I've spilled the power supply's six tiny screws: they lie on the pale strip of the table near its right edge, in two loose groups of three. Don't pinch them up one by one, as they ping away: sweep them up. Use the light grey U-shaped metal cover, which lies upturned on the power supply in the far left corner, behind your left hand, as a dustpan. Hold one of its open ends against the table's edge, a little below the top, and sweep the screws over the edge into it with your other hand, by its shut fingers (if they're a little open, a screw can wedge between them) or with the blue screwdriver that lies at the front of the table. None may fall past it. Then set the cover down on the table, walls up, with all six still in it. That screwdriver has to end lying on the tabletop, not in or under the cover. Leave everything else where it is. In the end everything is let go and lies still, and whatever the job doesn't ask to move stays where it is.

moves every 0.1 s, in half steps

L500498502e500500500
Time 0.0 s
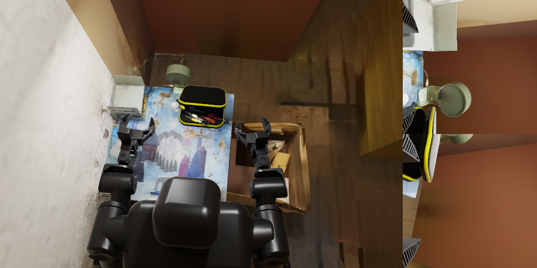C573 R547781359487526596599498514094e556775216 L431784363516527595599498484094e417777220

L502496504502502502500e500502504
L503490508505504506500e501502506
L505486512507506511500e503504510
L509484517509508513500e503504514
L512480521511508515500e504506518
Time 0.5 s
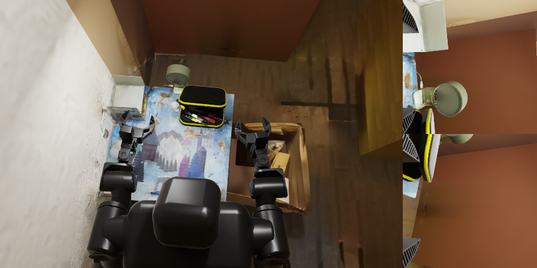C573 R547781359487526596599498514094e556775216 L432781366518523596598508479094e417777222

L514478523510510519500e506506523
L520476524510514523500e506506527
L524476524512516525500e506506529
L528478525512518529500e507506531
L532484525509518533500e509506533
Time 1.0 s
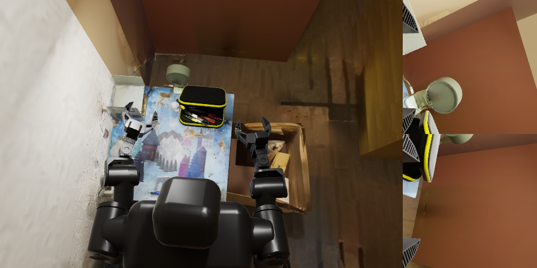C573 R547781359487526596599498514094e556775216 L437776371526520595589533469094e419779229

L534486523507520535500e509506535
L538492521505522539500e509506537
L538498521504520543500e509504537
L540506520502520544500e509504539
L537516517498522546500e509502539
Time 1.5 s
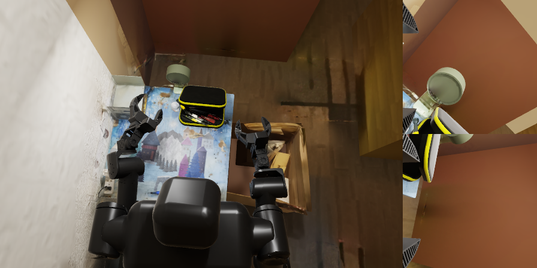C573 R547781359487526596599498514094e556775216 L446776376534529589562564455094e420780238

L531522515496520548500e508502541
L523530514493518552500e508500541
L517536512489518553500e508500541
L505538510485514553500e508498543
L495538510485510553500e508498543
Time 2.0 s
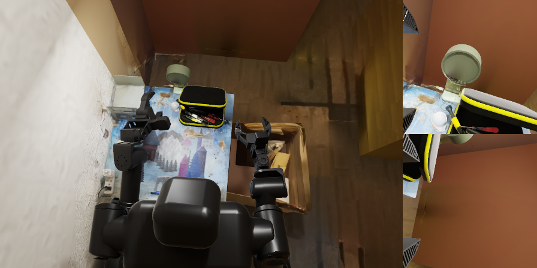C573 R547781359487526596599498514094e556775216 L448785378526553581519579442094e422780248

L485538507483508553500e510496541
L476538504481504555500e510496541
L464530503481502553500e508494541
L460524501480500550500e509494539
L450518500480494548500e509492537
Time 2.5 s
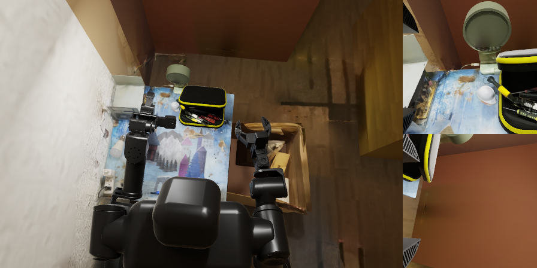C573 R547781359487526596599498514094e556775216 L438794378496573568481567428094e424779257

L450508498482492547500e507492535
L446502493482492545500e507492531
L447496491482490541500e508492529
L451490490485488535500e506492527
L457486490487488531500e504492522
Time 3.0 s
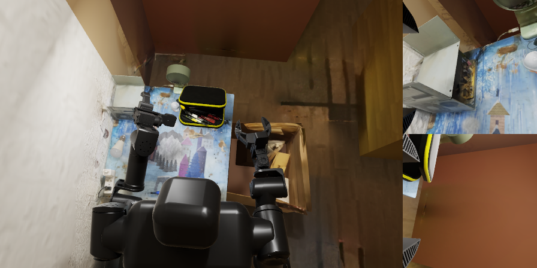C573 R547781359487526596599498514094e556775216 L424794376462575555468545416094e425777264

L461484489489490529500e504494520
L467484489490490523500e505494516
L475486492492492517500e505496514
L484488495495494514500e505496510
L492494495497496508500e503498506
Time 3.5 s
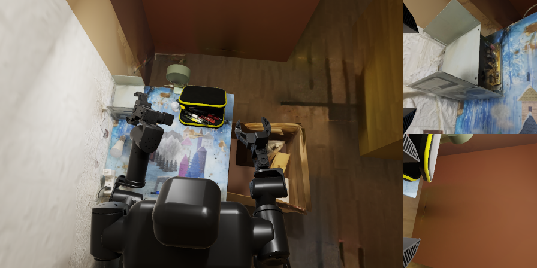C573 R547781359487526596599498514094e556775216 L416790373445570546468533411094e426776267

Le502498504
hold
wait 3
L498506502496498500500
L494510501494496499500
Re536492501 L484520503488490501500e479488528
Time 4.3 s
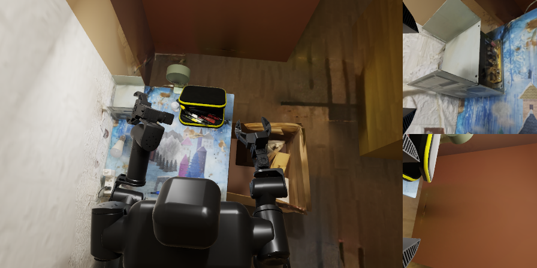C573 R547781359487526596599498514094e557775216 L415792373443571542470530409094e426775269

Re548490500 L476530502484486501500e475482538
L469534505482484502500
L472538504480482502500
Re538490501 L470538503478480502460
Re548488502 L469538505478480500460e496470550
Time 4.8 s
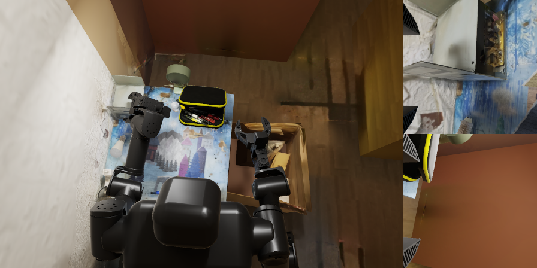C573 R546781359487526596599498514094e563774217 L408802373438576519485512402083e425770279

L471536506480482500460e490468549
L469530505482484502460
L480522502486490501467
Re534490503 L490514503492492499477
Re532490503 L496508502496496500462
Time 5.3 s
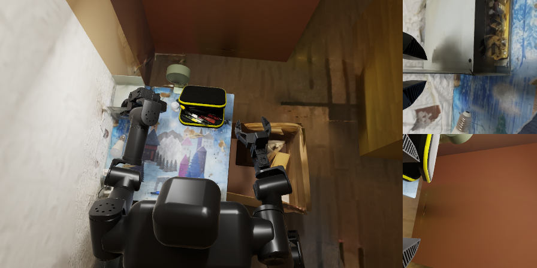C573 R547781359487526596599498514094e567772217 L403808374436577503495500400024e425765287

L500502500498500500470
L500500500500500500481
hold
hold
hold
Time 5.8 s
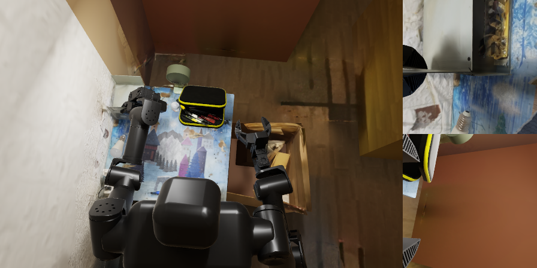C573 R546781359487526596599498514094e569772217 L403808374436577503495500400003e425765287

R498500498500500500460 L502496500502502500497
R495502494498498500460 L502492500504504500497
R487504487496496500460 L508486495510510499497e472516475
R481504482496494500472 L513482491514516499497e463522463
R472506475494492497489e521488490 L528484476512524501497
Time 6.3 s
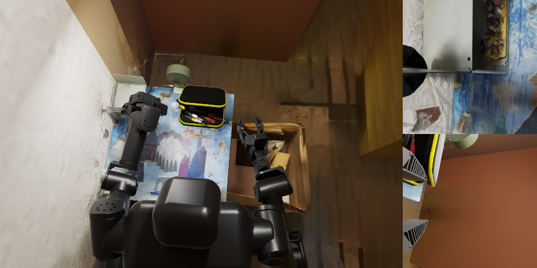C573 R544782356485528595599498517053e570771216 L405805372437577513487506401003e420768282

R467508469492490497500e523486488 L545488466510528501497
R465508465492488497500 L556496459506530501497
R463510463490488499500 L558500457504530500497
R470508471492492499500 L545502466502524500497
R470506471494492499500 L545502466502522500497
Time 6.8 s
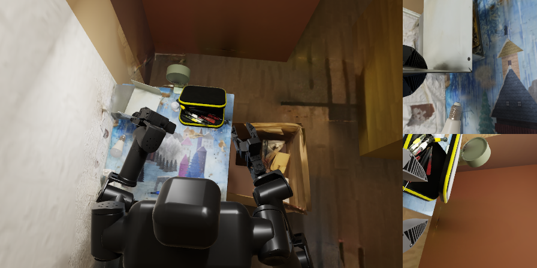C573 R536784348477535591597498525052e574768213 L417805363442576530465510407003e416774268

R467508467492490497500 L551502462502526500497
R470508471492490497500 L549502466502524500497
R468506471494490499500 L547502464502524500497
R465508467492490499500 L554502461502526500497
R469508469492492499500 L549502462500522500497
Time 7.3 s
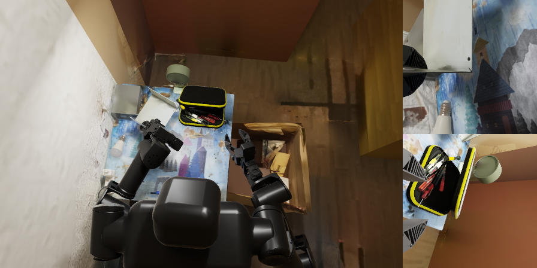C573 R528787341471542586594499533052e576766210 L430806354449576542446510416003e413777259

R472504473494492497500 L549502464500522502497
R469508469492490497500 L554502461500524502497
R469508469492490499500 L554504459498524502497
R470506471494492499500 L554502459498522502497
R471508469492492497500 L556502457498522504497e511508469
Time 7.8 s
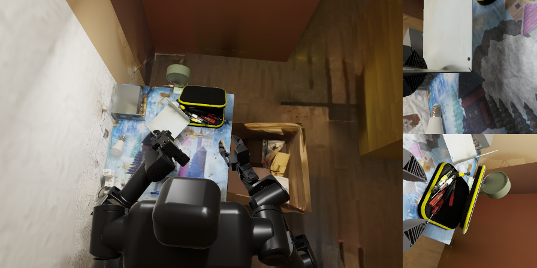C573 R521789333465548581592500540052e577765210 L442807344456575549431507428003e411778252

R471508469492492497500 L558502455496522504497e517508469
R472504475494492499500 L562502455496522502497
R476504478494492499500 L560500457496522502497
R480504480496492500500 L556502459496520502497
R485500489 L536500473498514502497
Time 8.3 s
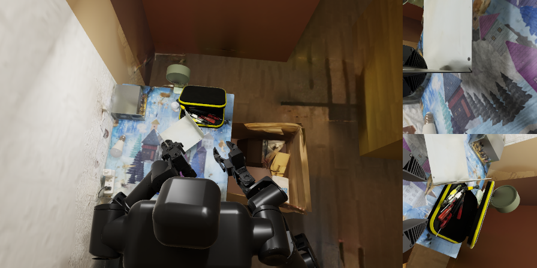C573 R515791328461552576589501545052e578765210 L456808334463576554419503441003e414779247

R489500489498496500500 L530500477498512502497e516504481
R491500491e511498509 L528500478500510502497e518504479
R491500491498498498500e513496509 L530500479498510498497
R493500493 L523500484498508500497
R492498495 L521498488500506500497
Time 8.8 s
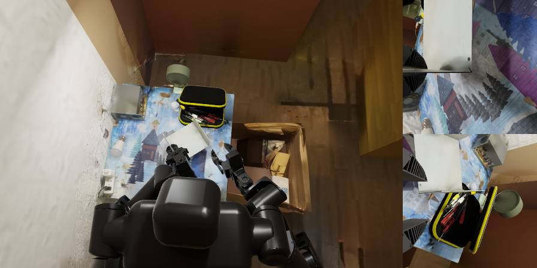C573 R513791325460554574588501547052e580764211 L461808329467576555415501447003e416779244

R496500496498498500500 L517498489500506500497
L511498493
R498498500 L511498493e513502485
R496498500 L513498491500504500497e516504483
R496498498 L515498489498506500497
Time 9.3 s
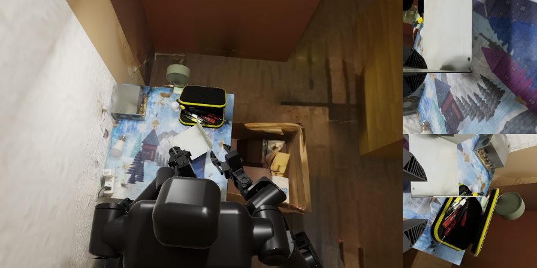C573 R512792324460555573588502547052e580764211 L464809327468577556413500450003e418780242

R498498498500498500500e513496507 L510498495
R498498500e513496507 L508498497
L504498498
R502498502
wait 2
R497506510
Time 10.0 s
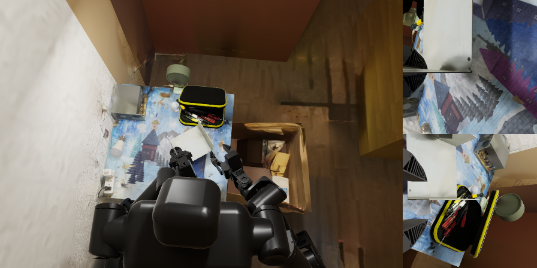C573 R512792325459555573588502548052e580765213 L465809326469577556413500451003e418780242

R490512517498500498500
R479526534494500497468
R468534547492500497468
R465538555492500497475
R463538555492498497490
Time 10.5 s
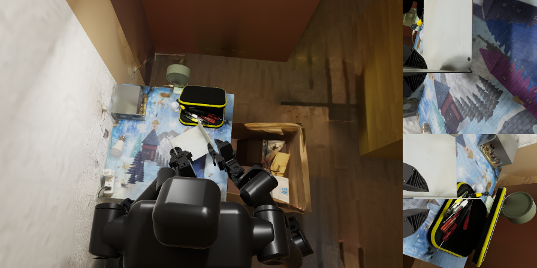C573 R506800334461560570588502548023e574772225 L465808326469577556413500451003e419780242

R477522536
R479522536496500498500 Le509502489
R472534544494500497500 Le511502489
R472530540494498497500
R480520526
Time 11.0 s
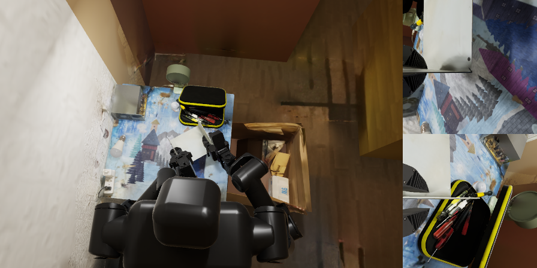C573 R501807344462564567588502548022e568776237 L465808326469577556413500451003e420780241

R489508513498500500478
R492502503498500500478
R496498500500500500485
hold
hold
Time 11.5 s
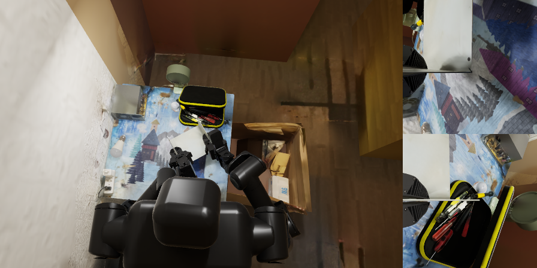C573 R500808344462565566588502548003e566776239 L465808326469577556413500452003e420780241

hold
L500500500500500500540
L500498500500500500540
R500502500 L500494500500502498535
R500506498e514496501 L502490500502504496517
R501518494e518494498 L500480500505508494506
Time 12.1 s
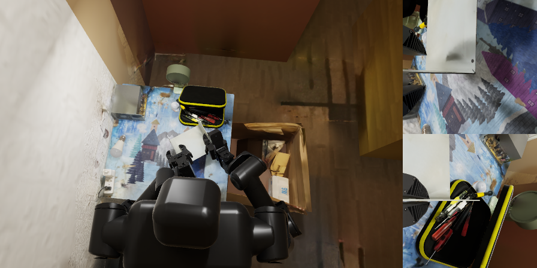C573 R500808344462564567588502548003e568775239 L466806326472577558412503453043e419780241

R503524494 L498472498505510490500
R507528491498496500498 L500466500505514490500
R511528489 L506466501505518492500
R533524485500486500498 L514474503505524494500e478496504
R550518480500476500498 L522482506502528498500e479496512
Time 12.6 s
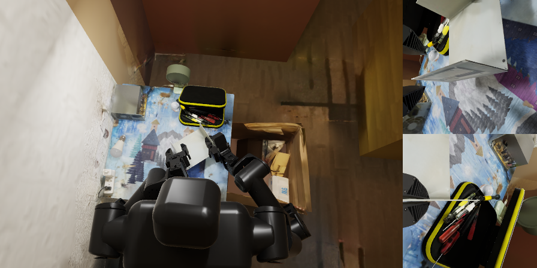C573 R504814342456564563583502555003e576772237 L469799326488576563406511469044e413779241

R572514480500472498498 L522496498498524498500
R572508480500470498498 L525504494496520496500
R556508485498480498498 L517506491496514498500
R556508485498480498498 L515514485492508495500
R560506479500472500498 L522524476489506491500
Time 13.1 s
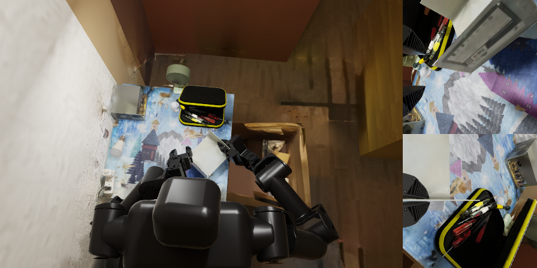C573 R518815337442564551568502573003e595759236 L475800324500579561403515481044e410778242

R559510487500480498498 L518524479491504493500
R556510483500480498498 L520526478491506493460
R558506475500470500498 L527530472487506489460
R556510485498480498498 L518526477489504493464
R554510485498480498498 L518526477489504493484
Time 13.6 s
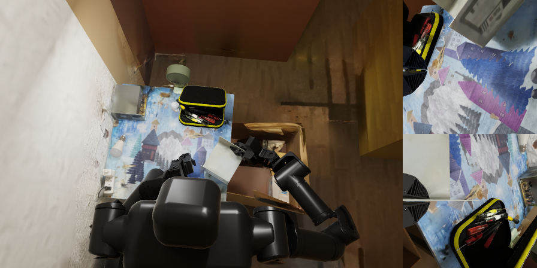C573 R531816332433564538551502586003e606747236 L480806318509584554404521484001e410778239

R557506473500472500498 L525530472487506491500
R556510483500482496498 L518524477491504493500
R554510481498480498498 L518524477491504493500e490498501
R557506471498470500498 L525530472487504491500e488498501
R554510485500482498498 L516526477488504495500
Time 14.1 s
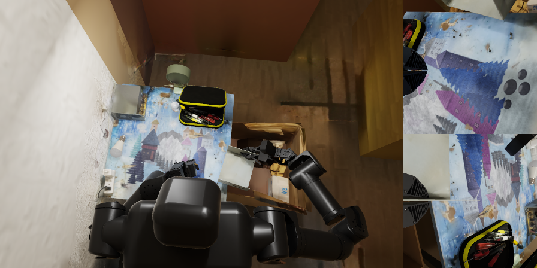C573 R544818326427564522530501595003e609741237 L486811312518588545405527485000e410778238

R546514484500484500498 L520526478489506493500
R546518474500476502498 L527532470487506489500
R542536482499480506498 L529538464485506489500
R525546492501488510498 L529538462483506488500
R510554497501492510498 L531538463483508488500
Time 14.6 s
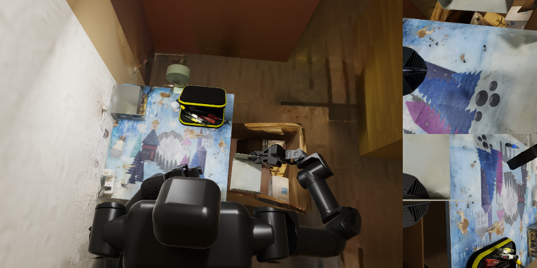C573 R552825321421560510513501599003e605747240 L493818305529590533408535486000e410778236

R508552501501494510498 L531538463483508488500e492498503
R504538502499496508498 L531538465483506488500e492498505
R504528502497500506498 L527538464485506489500
R502512502 L527538464485508489500
R500504500 L523536466487508491500
